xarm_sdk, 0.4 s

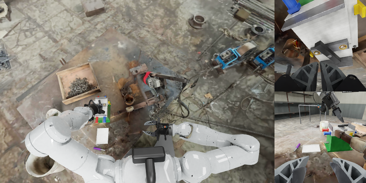R 232 -20 200, 16 96 -25, 99 -16 0, 42. L 413 287 201, 54 -26 -80, 40 91 -3, 2. Camera 51 39 1213, 41 -2 -91, -5 -100 -1
right.set_servo_cartesian([231.7, -20.2, 200.2, -180.0, -75.8, 80.7])
right.set_gripper_position(458)
left.set_servo_cartesian([413.0, 287.0, 201.3, -177.8, 36.8, 157.5])
left.set_gripper_position(21)

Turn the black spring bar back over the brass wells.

right.set_servo_cartesian([231.7, -20.0, 200.5, -179.9, -75.7, 80.7])
right.set_gripper_position(451)
left.set_servo_cartesian([403.1, 307.2, 206.7, -177.8, 10.3, 173.9])
left.set_gripper_position(13)
